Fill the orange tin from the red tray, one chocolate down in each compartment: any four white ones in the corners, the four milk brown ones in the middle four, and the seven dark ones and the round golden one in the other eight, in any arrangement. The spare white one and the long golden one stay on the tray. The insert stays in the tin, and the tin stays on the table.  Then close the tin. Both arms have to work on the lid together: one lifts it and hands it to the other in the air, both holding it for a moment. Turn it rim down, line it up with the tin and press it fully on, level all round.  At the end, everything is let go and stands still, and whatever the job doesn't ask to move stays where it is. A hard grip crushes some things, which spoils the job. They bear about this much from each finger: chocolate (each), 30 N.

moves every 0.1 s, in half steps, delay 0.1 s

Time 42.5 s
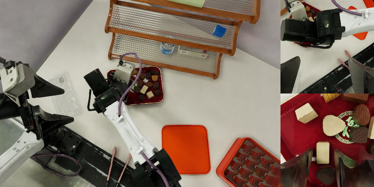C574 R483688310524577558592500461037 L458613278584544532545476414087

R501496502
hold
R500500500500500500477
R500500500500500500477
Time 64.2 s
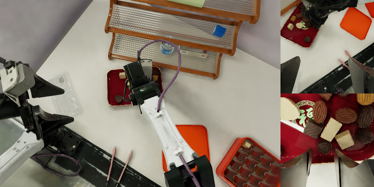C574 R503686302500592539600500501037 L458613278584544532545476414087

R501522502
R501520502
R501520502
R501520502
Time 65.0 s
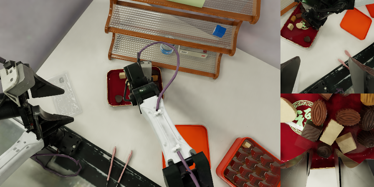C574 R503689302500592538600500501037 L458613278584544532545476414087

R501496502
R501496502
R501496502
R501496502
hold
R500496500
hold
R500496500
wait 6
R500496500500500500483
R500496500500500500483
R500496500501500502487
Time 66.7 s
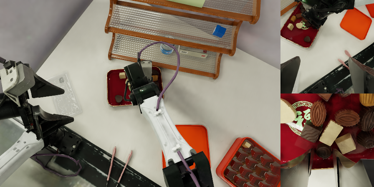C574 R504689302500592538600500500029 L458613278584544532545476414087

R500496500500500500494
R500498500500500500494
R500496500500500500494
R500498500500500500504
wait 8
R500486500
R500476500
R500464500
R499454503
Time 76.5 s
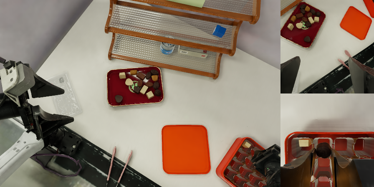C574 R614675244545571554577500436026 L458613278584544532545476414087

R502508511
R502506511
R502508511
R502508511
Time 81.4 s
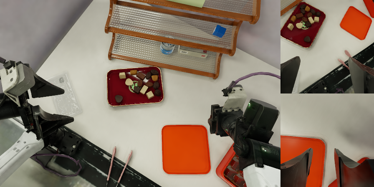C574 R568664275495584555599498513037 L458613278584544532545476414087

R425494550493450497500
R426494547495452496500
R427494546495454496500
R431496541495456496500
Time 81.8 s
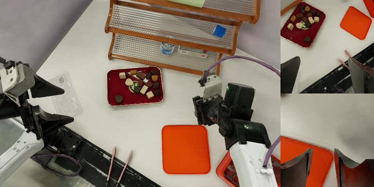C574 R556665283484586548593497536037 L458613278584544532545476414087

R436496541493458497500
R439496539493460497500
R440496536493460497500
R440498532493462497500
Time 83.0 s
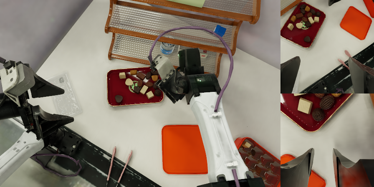C574 R531670301472592528564496576032 L458613278584544532545476414087

R461514512494480501500
R466512509494482501500
R474508507497488502500
R479504508499490503500
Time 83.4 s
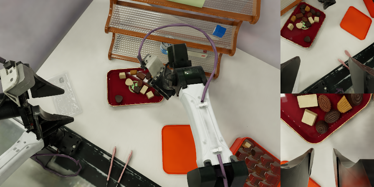C574 R525674304471593523558498582032 L458613278584544532545476414087

R483504506499492503500
R484502508500494504500
R483502510500494504500
R484502508500494504500
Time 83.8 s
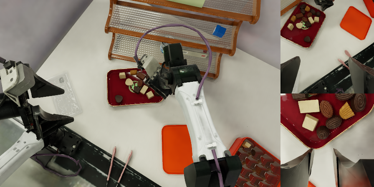C574 R523676305471593522556498583032 L458613278584544532545476414087

R483500510502494503500
R485496507502496503500
R488492507502496503500
R491488508503496505500
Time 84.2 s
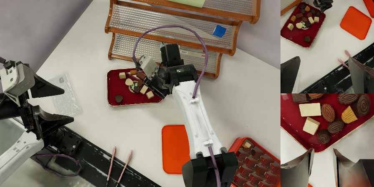C574 R521678305471593520555499583032 L458613278584544532545476414087

R493488509
R494490506
R494490506
R496490505
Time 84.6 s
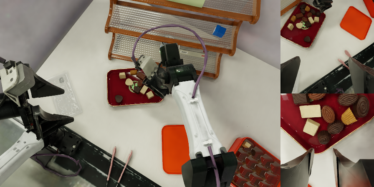C574 R521678306470593521555499584032 L458613278584544532545476414087

R498492504
hold
R502502496
R504504495
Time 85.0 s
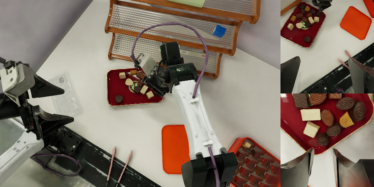C574 R520676307468592522554498584032 L458613278584544532545476414087

R504504495
R505504497
R503504498
R503504498
R503504498
R503504498
R503502498
R501504497
R501504497
hold
R502504499
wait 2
R501506497499496498500
R501512497499492498500
R500518496499490498500
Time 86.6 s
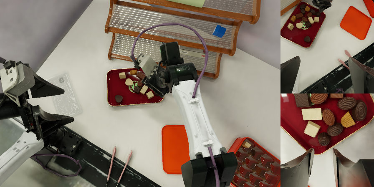C574 R520677306468592521553499585032 L458613278584544532545476414087

R500522496499490498500
R499516498500492500500
R498514504503494501500
R498512508
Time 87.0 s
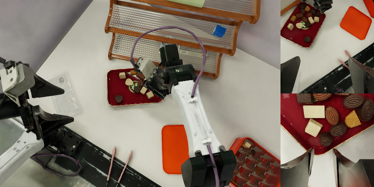C574 R520679305468593518550500587032 L458613278584544532545476414087

R495512508
R495510510
R496512512
R496510512
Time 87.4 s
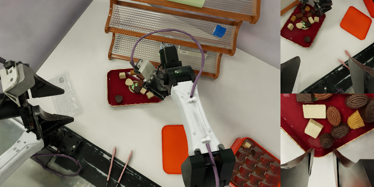C574 R521682304469593518549500587032 L458613278584544532545476414087

R496512512
R495512510
R495512510
R496514509
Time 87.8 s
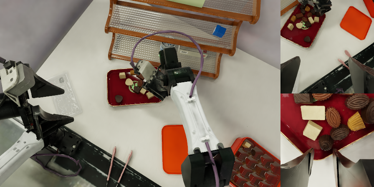C574 R521684305468593518549500587032 L458613278584544532545476414087

R496514512
R496516512
R495516510
R496512509
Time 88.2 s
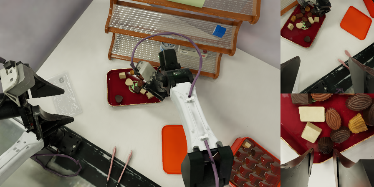C574 R520686305468593518549500587032 L458613278584544532545476414087

R496506509
R499502510
R498500508
R498500508
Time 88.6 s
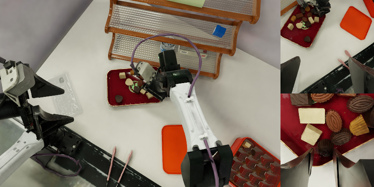C574 R520687305468593518549500587032 L458613278584544532545476414087

R497500507
R499500505
hold
hold
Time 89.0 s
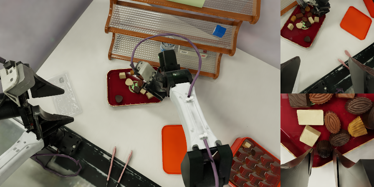C574 R520687306467593519549499587032 L458613278584544532545476414087

hold
hold
R500498500500500500486
R500500500500500500486
R500498500500500500490
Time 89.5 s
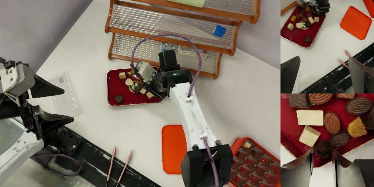C574 R520688306467593519548499587027 L458613278584544532545476414087

R500498500500500500494
R500498500500500500494
R500498500500500500494
R500498500500500500504
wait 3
R499488498
R498478497
R497468495
R498456492
R497436495
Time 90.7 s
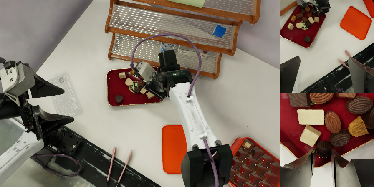C574 R520687305468593518548500587025 L458613278584544532545476414087

R497416499
R503398498
R509390492503504501500
R525400476
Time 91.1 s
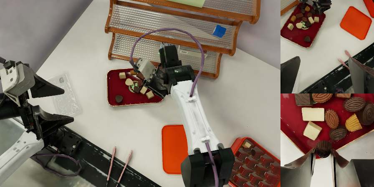C574 R520680305468593518548500587025 L458613278584544532545476414087

R538406466502508499500
R548416455502510499500
R557418452503512498500
R561426449503514498500
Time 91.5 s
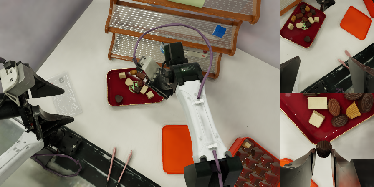C574 R524673302468593517551501586025 L458613278584544532545476414087

R561440449502514496500
R565456445501516495500
R569466444500518493500
R576470445502522492500
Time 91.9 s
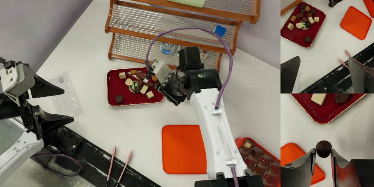C574 R532668294470594517556503583025 L458613278584544532545476414087

R579470450504524491500
R582470450507526491500
R581472449505528490500
R580474447505528490500
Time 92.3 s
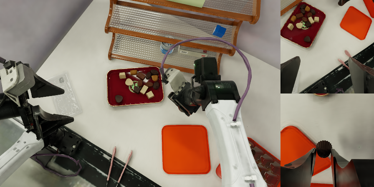C574 R543668285474595516564505577025 L458613278584544532545476414087

R580474447505528490500
R580476447504528491500
R582478446503528489500
R581480444503526489500
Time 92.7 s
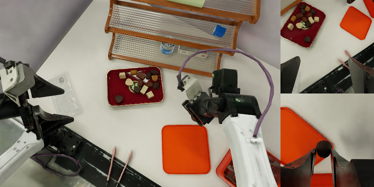C574 R555668277478596517573504569025 L458613278584544532545476414087

R579482441500526488500
R578482439500526488500
R581482440500524488500
R581484437498524489500
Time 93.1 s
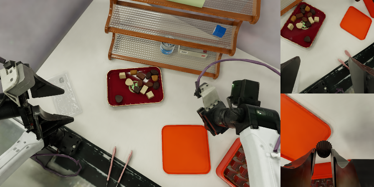C574 R566668268483597518581504559025 L458613278584544532545476414087

R580484435498524489500
R577484435498522489500
R574484430497520490500
R574482430495518491500
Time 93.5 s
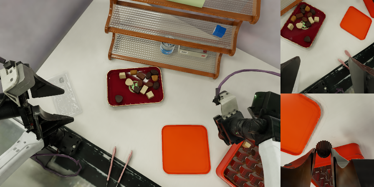C574 R578668260487597518588503547025 L458613278584544532545476414087

R573484428494518490500
R573486423492518491500
R570486423490518492500
R569484421490518492500
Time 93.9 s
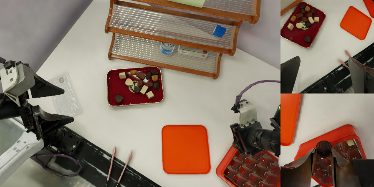C574 R590667252491598517593502537025 L458613278584544532545476414087

R567484422490518492500
R568484424490516492500
R568482426491516493500
R570482425491516493500
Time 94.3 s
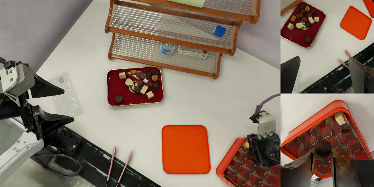C574 R601668243494599515596502526025 L458613278584544532545476414087

R570482430491516493500
R551482453491510493500
R545486459491510493500
R538490463491508496500
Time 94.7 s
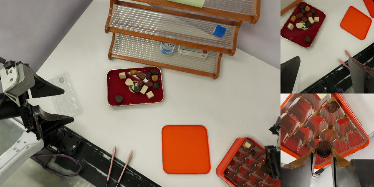C574 R611666234497599514599500517025 L458613278584544532545476414087

R540490462491508496500
R538490463491508496500
R532494467492506495500
R522498475493504497500
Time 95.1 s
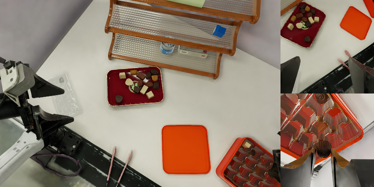C574 R616667230498599512599500513025 L458613278584544532545476414087

R519500477493502497500
R519502477493502497500
R519502477493502497500
R520502479493502497500
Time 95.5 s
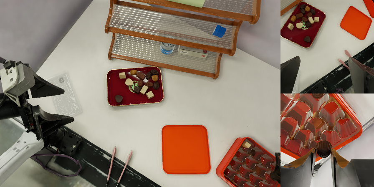C574 R618668228498599511599501512025 L458613278584544532545476414087

R521502480495502496500
R517500485495502496500
R514496489497502495500
R511494491497502495500
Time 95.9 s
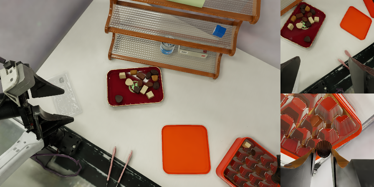C574 R620669226498599510599501511025 L458613278584544532545476414087

R509494492
R508494490
R508494490
R507494491
R506494494
R503494498
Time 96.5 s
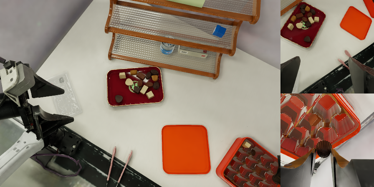C574 R621669225498600510599501510025 L458613278584544532545476414087

R503494501
R501496502
R501496502
R501496502
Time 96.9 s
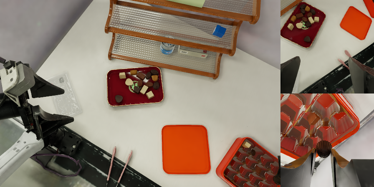C574 R621669225499600509599500510025 L458613278584544532545476414087

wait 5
R498506497
R500512496
R499514494
R500520496
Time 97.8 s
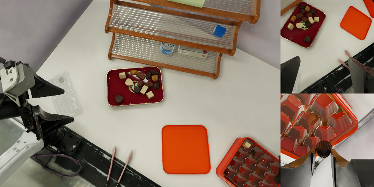C574 R621668225500600509599499510025 L458613278584544532545476414087

R497526495
R494530494
R493534492
R494534494
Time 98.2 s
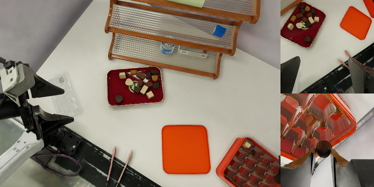C574 R622669225501599510600498510025 L458613278584544532545476414087

R494534494
R494538494
R491540493496498505500
R491538493496498505500
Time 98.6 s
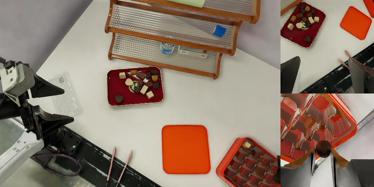C574 R622671225501599510599498510025 L458613278584544532545476414087

R491542493496498505500
R491544493496498505500
R491544493496498505500
R491544493496498505500
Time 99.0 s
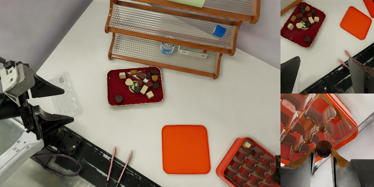C574 R622673225502599511599497510025 L458613278584544532545476414087

R491544493496498505500
R490542495497498507500
R490538495497498507500
R489532493497498507500
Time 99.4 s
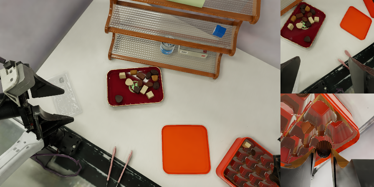C574 R623676225502599511599497510025 L458613278584544532545476414087

R489528493496498505500
R488528491496498505500
R488528491496500505500
R489524493496500505500
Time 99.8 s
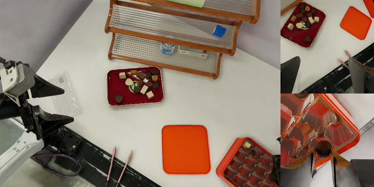C574 R622677225501599510599498511025 L458613278584544532545476414087

R495514496498500504514
R500504500
hold
R500498500500500500492
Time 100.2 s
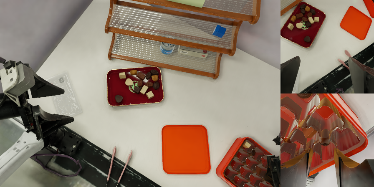C574 R621680225499600509599500511038 L458613278584544532545476414087

R500498500500500500491
R500498500500500500493
hold
hold
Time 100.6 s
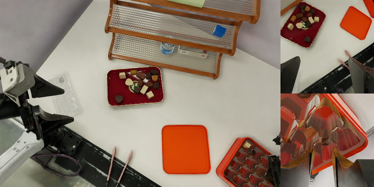C574 R621680225499600509599500511030 L458613278584544532545476414087

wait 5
R500488500
R500478500
R500466500
R504454502
R503436505
R501420506
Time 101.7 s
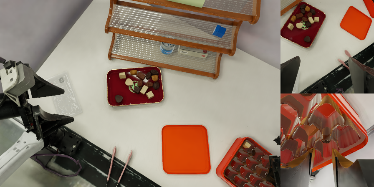C574 R621678224498600508599501511030 L458613278584544532545476414087

R486418515502498496500
R470420523504496495500
R452428529505496497500
R440434541505496497500
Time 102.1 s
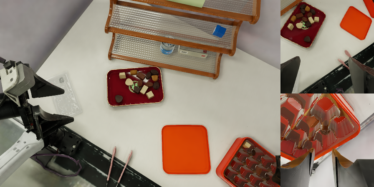C574 R620670225498600508599501512030 L458613278584544532545476414087

R437442547508498498500
R437450550508500498500
R433458555511498498500
R424466560513498499500
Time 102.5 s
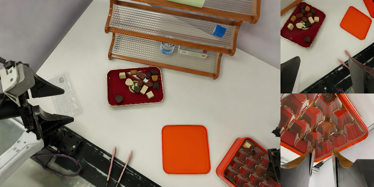C574 R612665231498600508599501516030 L458613278584544532545476414087

R418472561513496499511
R412480563514498501511
R408488560514498503509
R412492563515498505500
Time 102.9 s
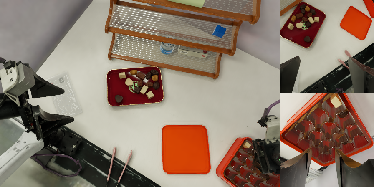C574 R601662240498599510598499521040 L458613278584544532545476414087

R413492564516498504500
R414492566516498504500
R414492566518498503500
R414490566518498503500
